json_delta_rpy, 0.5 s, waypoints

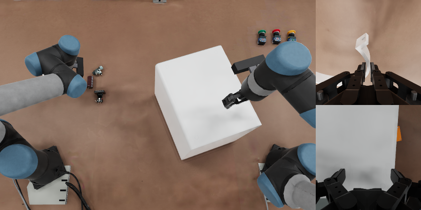R 175 -249 344, 5 3 -100, 30 -95 -1, 85. L 383 491 104, -8 50 -86, -99 -15 1, 9. Camera -96 24 1029, 36 0 -93, -1 -100 0

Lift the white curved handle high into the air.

{"right": {"position": {"x": -0.1, "y": -0.1, "z": -0.2}}, "left": {"position": {"x": 12.8, "y": -123.6, "z": 92.6}, "rotation": {"roll": -2.1, "pitch": -0.6, "yaw": -30.0}, "grip": 0.00}}
